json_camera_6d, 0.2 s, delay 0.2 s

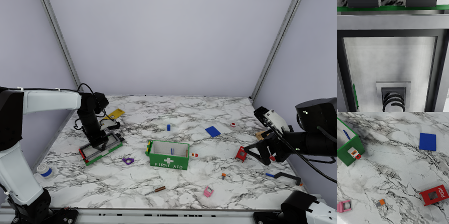R 280 97 520, -44 15 89, 81 -37 46, 95. L -311 141 732, -2 76 65, 65 50 -57, 77. Camera 643, 1 -76 -65
{"right": {"position": [0.280, 0.097, 0.520], "rotation": [-0.398, -0.917, -0.039, 0.807, -0.369, 0.461], "gripper": 0.095}, "left": {"position": [-0.311, 0.141, 0.732], "rotation": [0.763, -0.410, 0.499, 0.646, 0.503, -0.574], "gripper": 0.077}}

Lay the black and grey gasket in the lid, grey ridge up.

{"right": {"position": [0.280, 0.097, 0.520], "rotation": [-0.397, -0.917, -0.040, 0.807, -0.370, 0.461], "gripper": 0.095}, "left": {"position": [-0.309, 0.144, 0.733], "rotation": [0.763, -0.407, 0.503, 0.646, 0.499, -0.577], "gripper": 0.036}}
